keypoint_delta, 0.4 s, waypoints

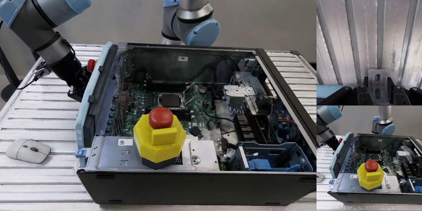R -188 460 459, 42 91 -1, 2 0 100, 35. Camera 480, 3 73 69, 100 -5 0

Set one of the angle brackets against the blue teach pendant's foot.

R502500500499500477501500523
